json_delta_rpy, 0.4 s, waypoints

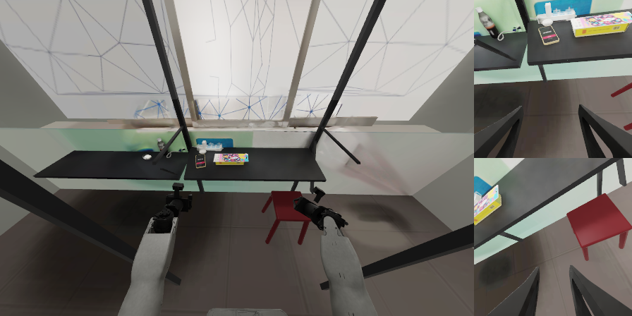R 527 -245 142, 76 10 -64, -27 -85 -46, 37. L 561 345 141, 87 5 -49, -1 -99 -12, 70. Base. Camera 154 60 746, 77 1 -64, 1 -100 0

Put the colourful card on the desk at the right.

{"right": {"position": {"x": 0.0, "y": -0.2, "z": 0.1}, "rotation": {"roll": -0.1, "pitch": 0.0, "yaw": 0.0}}, "left": {"rotation": {"roll": 0.0, "pitch": -0.1, "yaw": 0.0}}, "base": {"forward": 19.8, "left": -2.2, "turn_left": 0.0}}
